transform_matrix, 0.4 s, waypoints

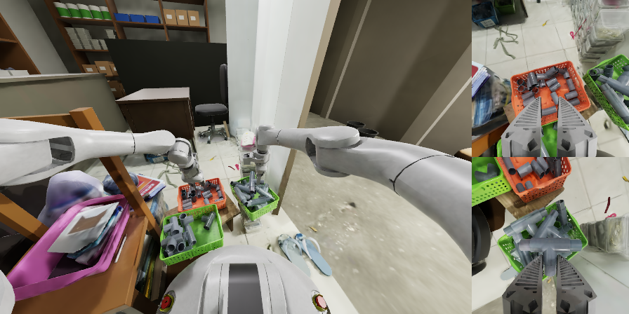R 667 -114 174, 15 -2 -99, 98 -12 15, 35. L 610 237 189, 38 1 -93, 3 -100 0, 42. Base. Camera 40 23 758, 84 0 -55, 0 -100 0
right matrix: 0.118 0.982 0.149 0.667 0.993 -0.116 -0.018 -0.114 -0.001 0.150 -0.989 0.174; gripper: 0.035
left matrix: 0.926 0.033 0.375 0.610 0.030 -0.999 0.013 0.237 0.375 -0.001 -0.927 0.189; gripper: 0.042
base: 0.000 0.000 0.000

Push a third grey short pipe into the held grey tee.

right matrix: 0.127 0.981 0.146 0.669 0.992 -0.126 -0.011 -0.113 0.007 0.147 -0.989 0.174; gripper: 0.000
left matrix: 0.926 0.033 0.375 0.610 0.031 -0.999 0.013 0.238 0.375 0.000 -0.927 0.189; gripper: 0.043
